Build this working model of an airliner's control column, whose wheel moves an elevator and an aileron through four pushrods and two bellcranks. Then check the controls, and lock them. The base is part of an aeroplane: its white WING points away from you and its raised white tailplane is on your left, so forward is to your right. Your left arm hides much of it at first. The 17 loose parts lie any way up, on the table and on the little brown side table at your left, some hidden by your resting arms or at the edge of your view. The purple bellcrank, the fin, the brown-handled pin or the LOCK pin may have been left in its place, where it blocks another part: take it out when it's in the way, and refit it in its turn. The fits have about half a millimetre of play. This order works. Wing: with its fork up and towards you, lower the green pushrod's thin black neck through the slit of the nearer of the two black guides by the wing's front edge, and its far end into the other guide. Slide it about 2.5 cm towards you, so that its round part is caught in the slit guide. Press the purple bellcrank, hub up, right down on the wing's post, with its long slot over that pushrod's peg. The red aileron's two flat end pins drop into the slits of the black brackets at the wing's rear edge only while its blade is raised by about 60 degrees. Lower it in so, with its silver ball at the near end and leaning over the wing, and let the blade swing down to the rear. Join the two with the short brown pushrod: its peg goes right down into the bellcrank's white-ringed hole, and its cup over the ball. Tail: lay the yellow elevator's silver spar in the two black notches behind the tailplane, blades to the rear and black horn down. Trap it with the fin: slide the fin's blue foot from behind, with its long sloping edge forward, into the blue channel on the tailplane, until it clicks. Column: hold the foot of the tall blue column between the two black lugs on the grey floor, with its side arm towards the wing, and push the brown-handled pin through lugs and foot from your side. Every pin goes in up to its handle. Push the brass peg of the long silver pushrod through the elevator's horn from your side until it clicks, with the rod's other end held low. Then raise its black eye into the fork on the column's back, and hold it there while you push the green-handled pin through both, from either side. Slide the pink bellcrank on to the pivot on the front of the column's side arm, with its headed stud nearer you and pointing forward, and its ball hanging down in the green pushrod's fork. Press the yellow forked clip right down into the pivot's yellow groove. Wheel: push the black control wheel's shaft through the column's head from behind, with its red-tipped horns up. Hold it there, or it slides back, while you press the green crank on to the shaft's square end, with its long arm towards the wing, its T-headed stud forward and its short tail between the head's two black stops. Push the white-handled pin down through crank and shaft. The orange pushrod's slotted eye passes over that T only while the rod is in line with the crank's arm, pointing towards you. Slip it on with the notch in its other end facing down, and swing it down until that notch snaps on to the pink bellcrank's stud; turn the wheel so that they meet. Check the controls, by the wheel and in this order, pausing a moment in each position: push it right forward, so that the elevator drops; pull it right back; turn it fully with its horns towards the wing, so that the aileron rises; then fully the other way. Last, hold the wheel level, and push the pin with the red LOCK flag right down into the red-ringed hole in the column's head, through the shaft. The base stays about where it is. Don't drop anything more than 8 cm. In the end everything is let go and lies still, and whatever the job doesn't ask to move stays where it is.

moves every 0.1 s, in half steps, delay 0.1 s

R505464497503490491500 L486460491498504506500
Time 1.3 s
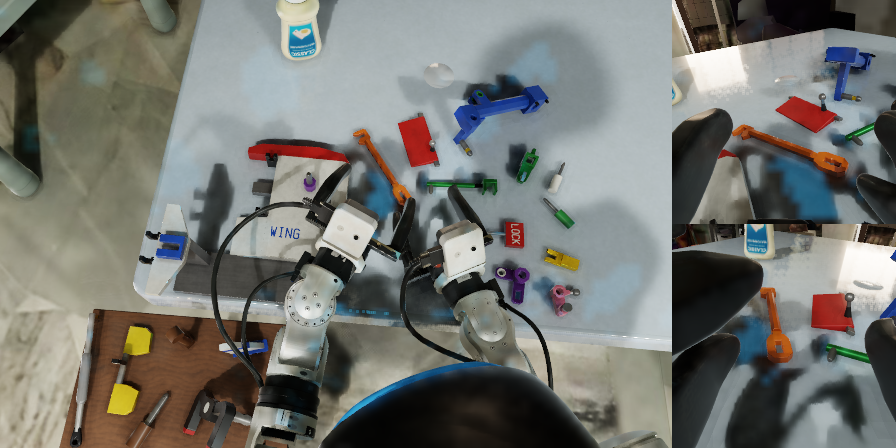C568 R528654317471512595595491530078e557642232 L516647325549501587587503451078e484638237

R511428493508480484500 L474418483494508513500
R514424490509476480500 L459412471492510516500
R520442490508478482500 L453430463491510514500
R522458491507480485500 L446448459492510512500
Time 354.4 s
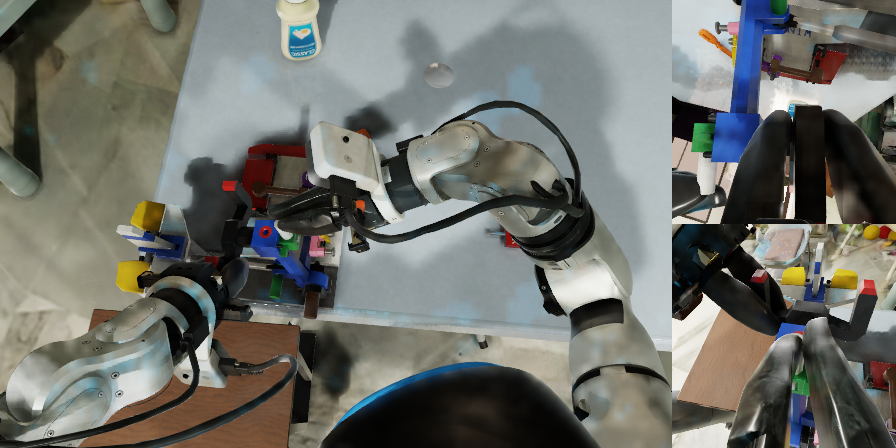C568 R486614296411544490493509599010e558614283 L475631294525574562404527506012e440580227

R500504500
R500504500
R502504501
R503504499
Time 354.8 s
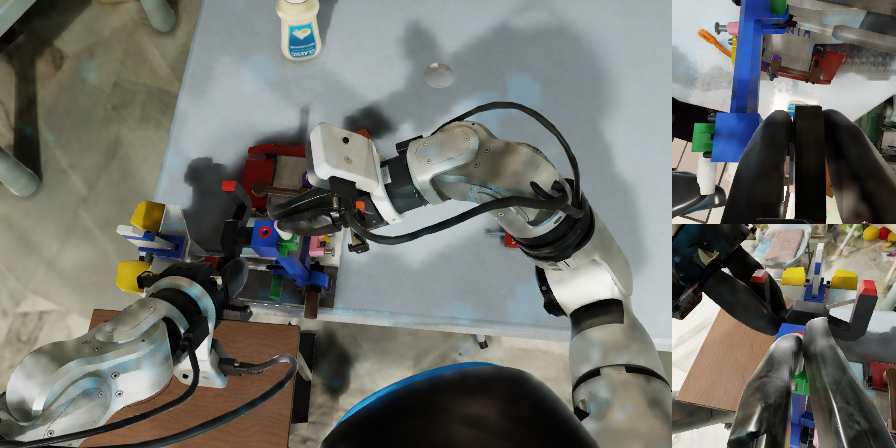C568 R486614296411544490493509599010e558614282 L475631294525574562404527506012e440580227

hold
hold
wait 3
R500502500499500497514
R500502500499500497508
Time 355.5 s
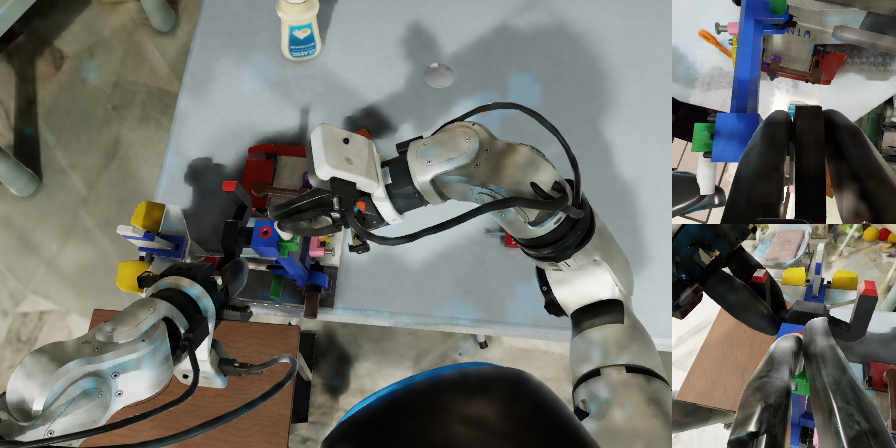C568 R486614296411544489492508599011e558614282 L476631294525574562404527507012e440580227

R500502500499500497505
R499494504
R499494504
R497494501
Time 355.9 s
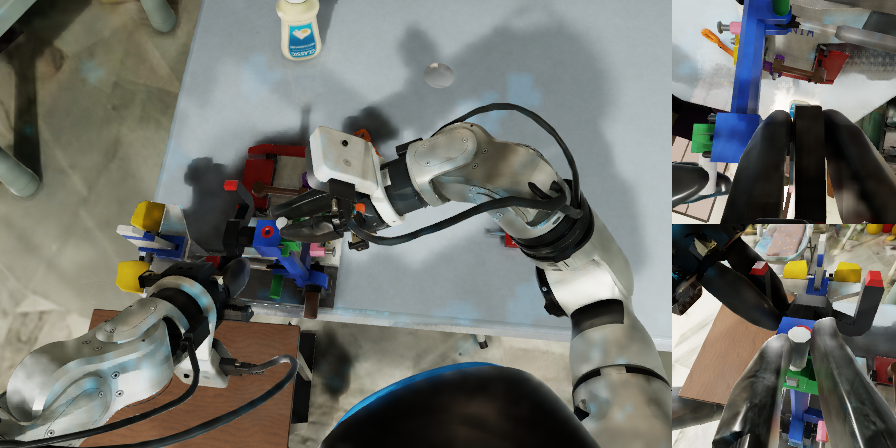C568 R487615295412545489493510599018e558614282 L476631294526574562404527507012e440580227

R497494501
R508494503
R516492503
R524486504
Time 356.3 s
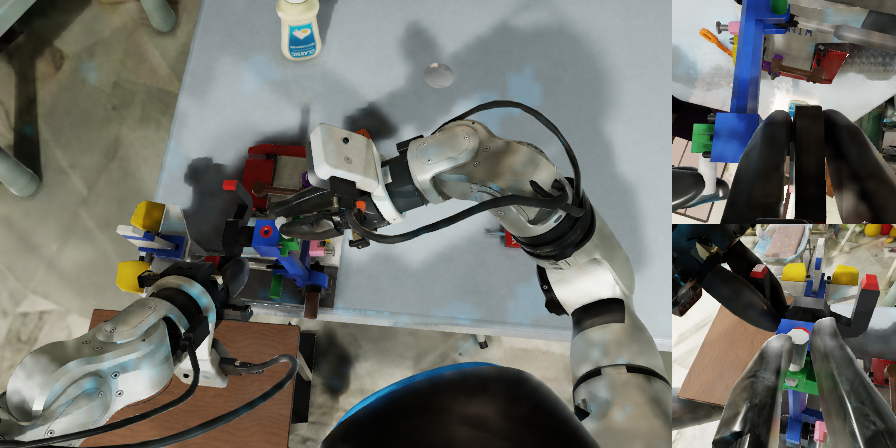C568 R487614296411545490493509599018e558613283 L476631294525574562404527507012e440580227

R527484503
R525486500
R516492497
R512494496
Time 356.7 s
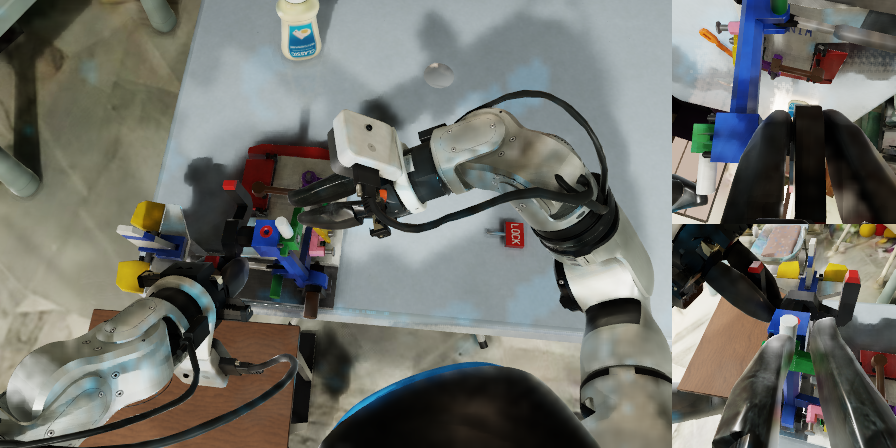C568 R491612298411545491494508599018e561612282 L476631294525574562404527507012e440580227

R514494496
R518494498
R518494498
R515494499
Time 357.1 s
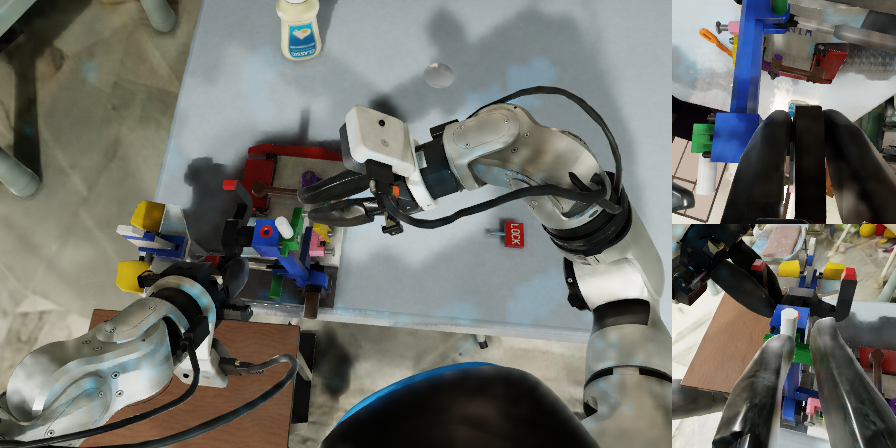C568 R494611298411545491494508599018e563611282 L476631294525574562404527507012e440580227

R511494498
R507498498
R503500497
hold
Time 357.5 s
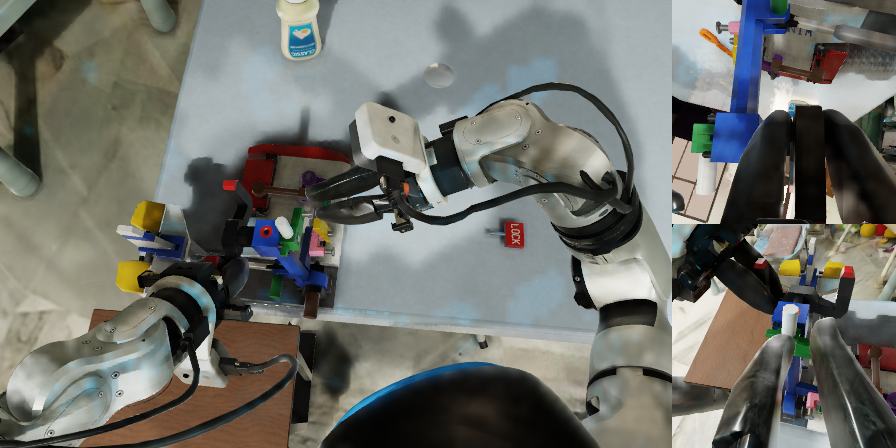C568 R495610298411545490493508599018e564610282 L476631294525574562404527507012e440580227

hold
hold
hold
hold
hold
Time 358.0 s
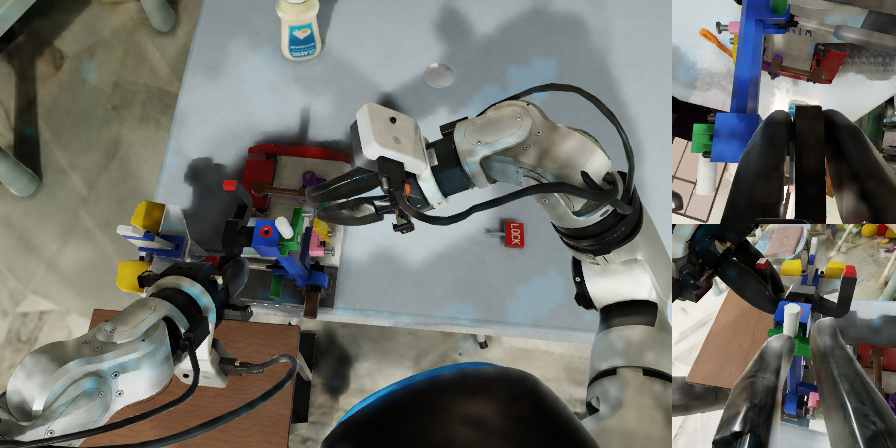C568 R496610298411545490493509599018e564610282 L476631294525574562404527507012e440580227

hold
R501506515496510499500e500500500
R502520549490530492500e497498501
R505536578485546489500e494494504
R507538572484542486500e494494504
R506524540490524492500e497496503
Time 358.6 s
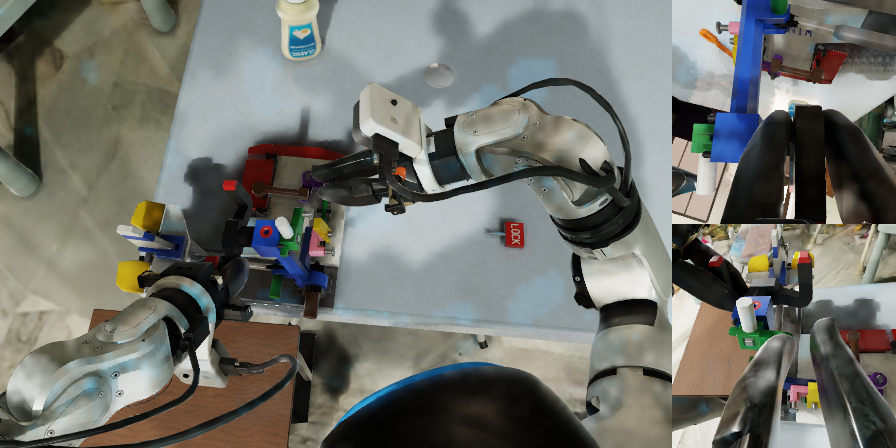C568 R496613306413549503511514598018e564610282 L476631294525574562404527507012e440580227

R503510516495508496500
hold
hold
hold
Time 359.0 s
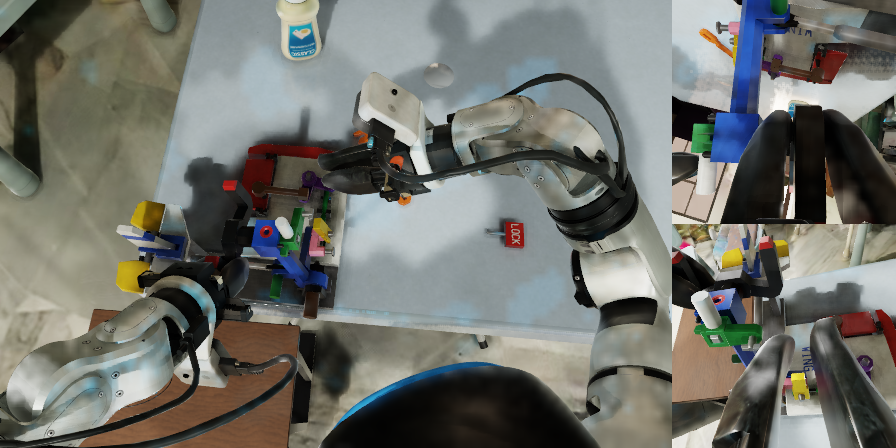C568 R497616310414551507518517597018e564609282 L476631294525574562404527507012e440580227

R497496501
hold
hold
hold
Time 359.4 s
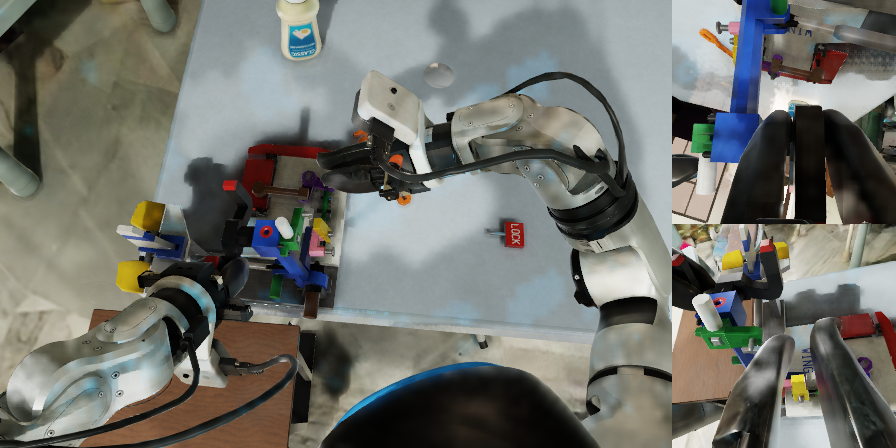C568 R497616310414551507518517597018e564609282 L476631294525574562404527507012e440580227

R499502502500502500500e500502500
R499508508501508498500e498502499
R500516519497514497500e497502501
R501526528494520494500e496504501
R504538537491526490500e491506501
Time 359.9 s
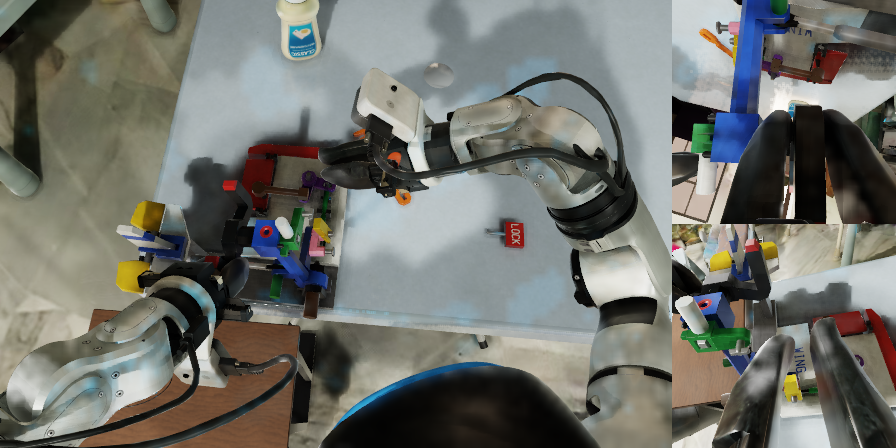C568 R497617312416553512524517596018e564609282 L476631294525574562404527507012e440580227

R507546542491532489500e491506501
R512554546491536484500e491506501
R518560546489538482500e491506501
R524566546489540477500e489506502
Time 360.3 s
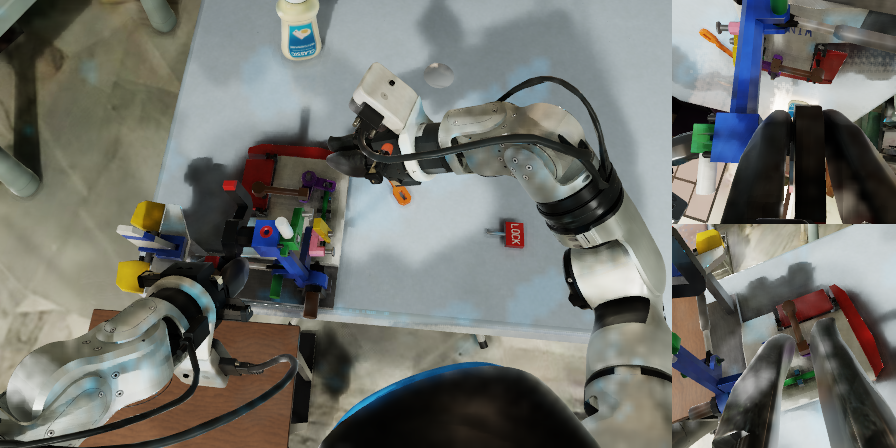C568 R499626320424560526544518588018e562610283 L476631294525574562404527507012e440580227

R532568542489542475500e489506502
R538570538491542472500e489506501
R544568532491540472500e489506501
R549566525489538469500e489506501
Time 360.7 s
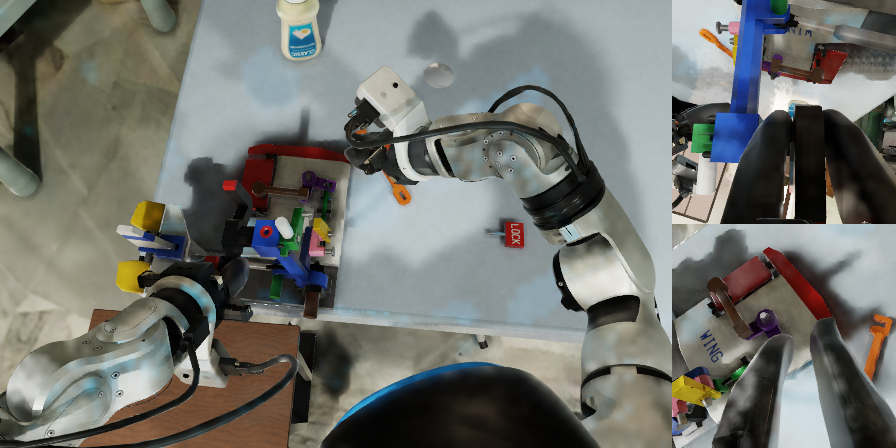C568 R505638328444573539568513572018e561611283 L476631294525574562404527507012e440580227

R549560519491534470500e489506501
R549556512491530470500e489506501
R546546507493526472500e491504501
R539536503493520477500e494504500
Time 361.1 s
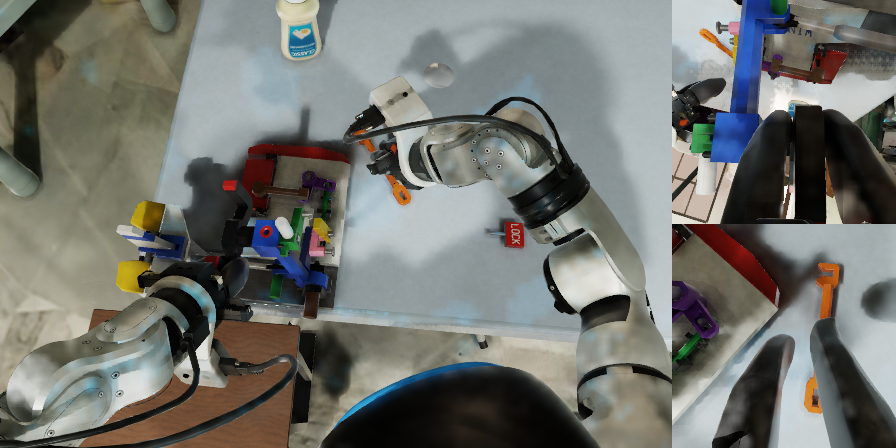C568 R514648332468583545583502556018e559612283 L476631294525574562404527507012e440580227

R529526501495514484500e494502500
R517516499498508489500e496502501
R507508498498504493500e497502501
R499504496
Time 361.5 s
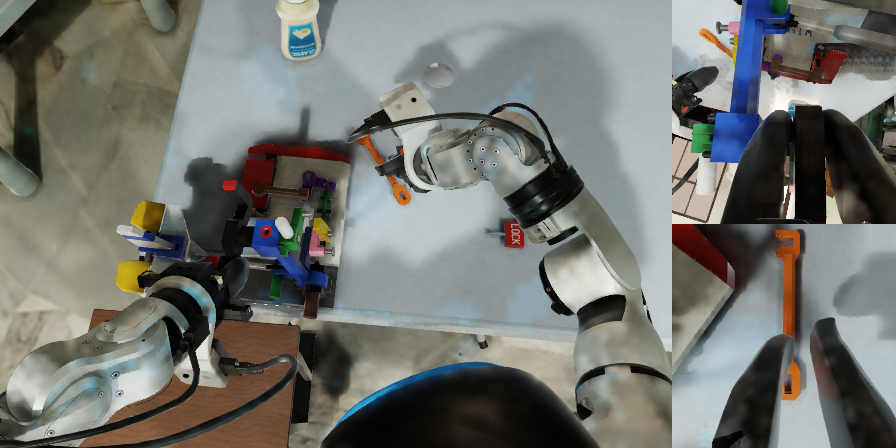C568 R520653333480587545588495548018e558613283 L476631294525574562404527507012e440580227

R497502497
R495500496
R495500496
R495500496
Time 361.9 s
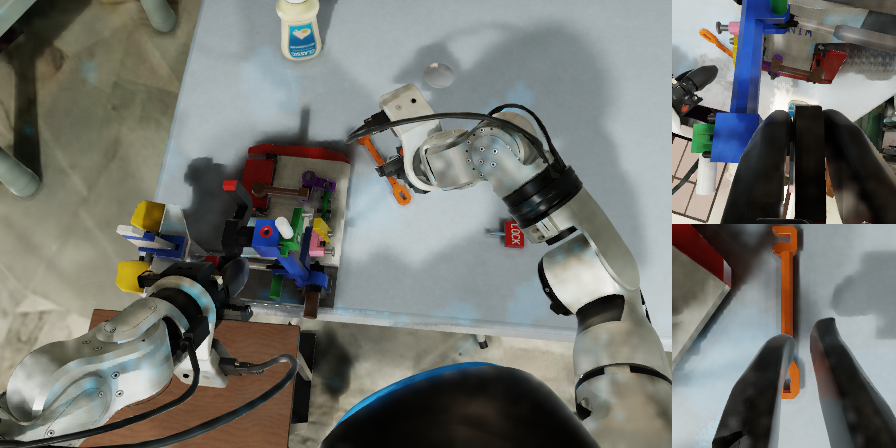C568 R520653333481587545588494547018e558613283 L476631294525574562404527507012e440580227

hold
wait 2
R497504503500498500509
R496508507500498500509
R497514509501500498505
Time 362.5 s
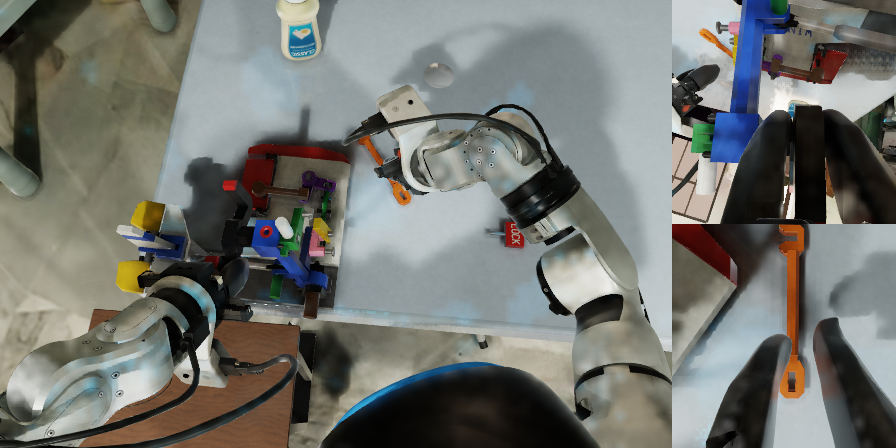C568 R519653332480588544587495549024e557613283 L476631294525574562404527507012e440580227

R501516511
R501516511
R501516511
R501516511
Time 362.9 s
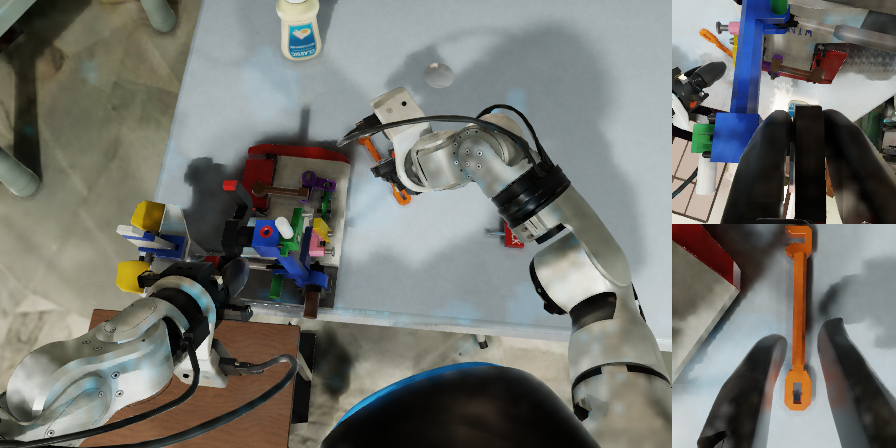C568 R517655333480588544587495549026e556612283 L476631294525574562404527507012e440580227

R501514511
R502514511
R501514511
R501516511
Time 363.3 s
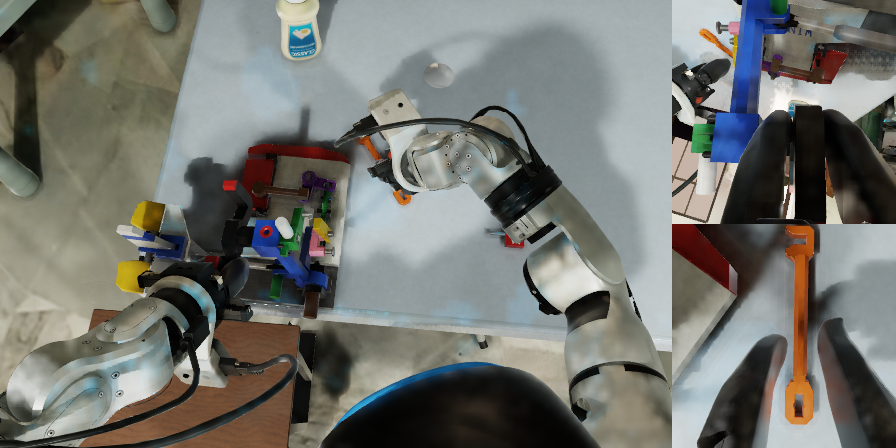C568 R517658334480588544587495549026e554613284 L476631294525574562404527507012e440580227

R502514511501502496500
R502516511
R502516511
R505512510
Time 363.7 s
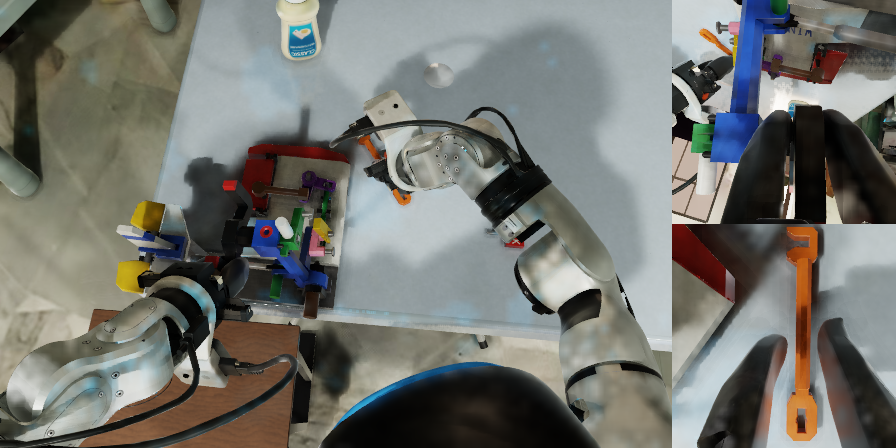C568 R516660335481588544587495549026e552612284 L476631294525574562404527507012e440580227

R506508508
R504508508
R504506506
R504504506
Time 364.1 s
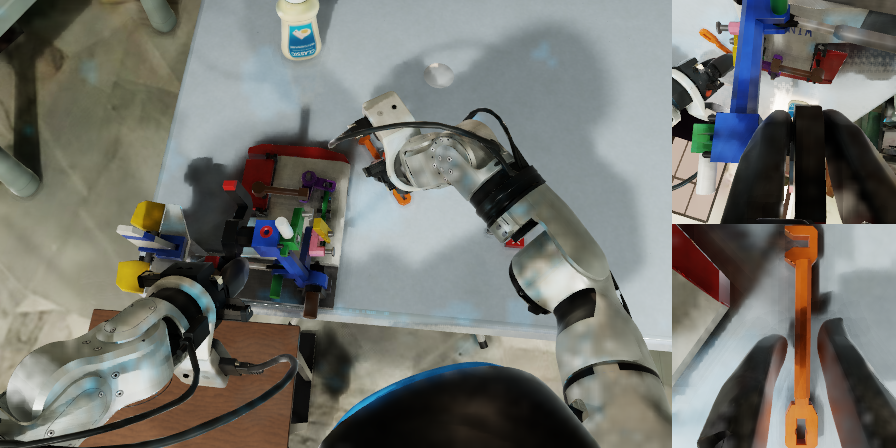C568 R516662336481588544587495548026e551612284 L476631294525574562404527507012e440580227

R505500504
R507502504
R505500504
R505500504
R505500504
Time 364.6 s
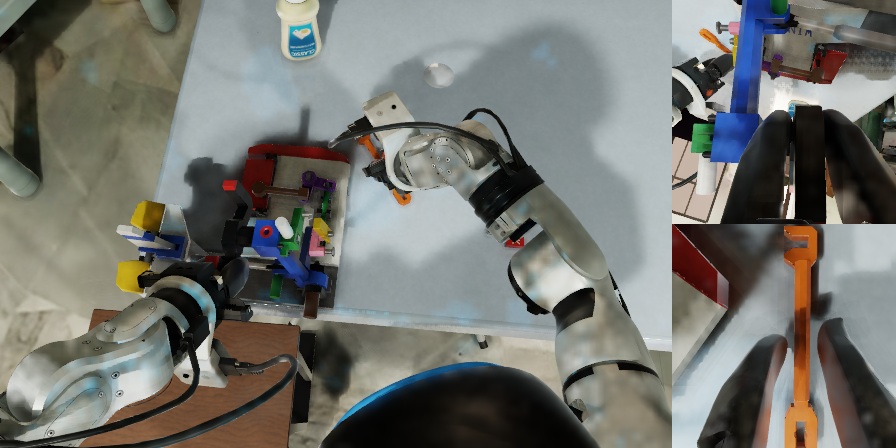C568 R516662336481588544587494548026e551612284 L476631294525574562404527507012e440580227

R503500503
hold
R502500501500500500474
R500500500500500500474
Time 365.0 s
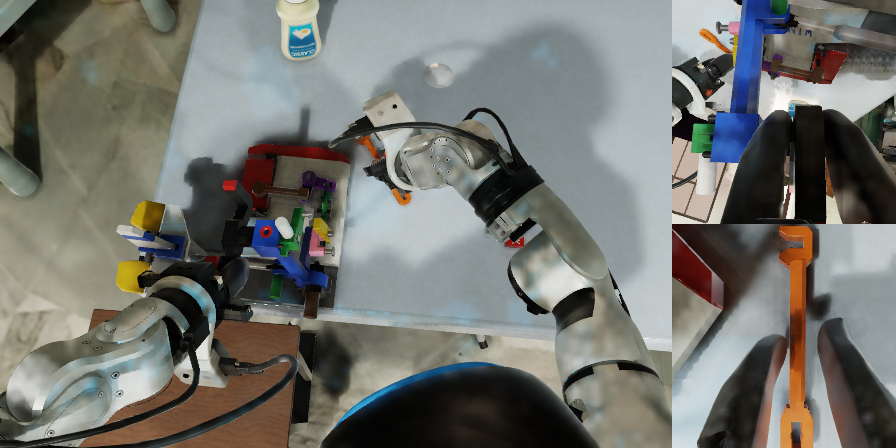C568 R516662337482588544587494548020e551612284 L476631294525574562404527507012e440580227

R500500500500500500487
R502500501500500500493
R502500501500500500493
R500500500500500500493
R500488500
R500476500
